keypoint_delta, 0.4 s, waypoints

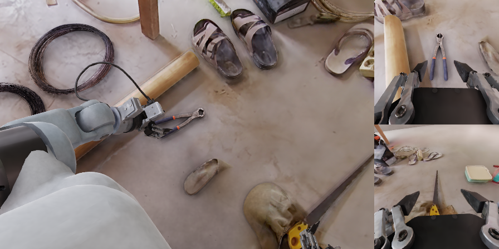R 372 973 4, 57 58 58, 71 0 -70, 101. L -65 1126 357, 57 79 25, 41 0 -91, 66. Camera 1202, 0 96 29, 100 0 0

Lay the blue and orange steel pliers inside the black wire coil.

L550561523502500497497500505
